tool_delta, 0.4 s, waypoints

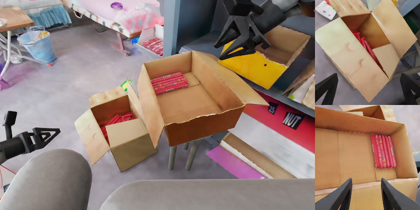R 168 198 390, -60 78 19, -14 -33 93, 39. L -386 477 316, 52 43 74, 78 -58 -21, 85. Base. Camera 864, 0 72 69, 100 0 0

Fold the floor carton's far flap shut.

R500500500500500500501 L500500500500499501502 B502516478
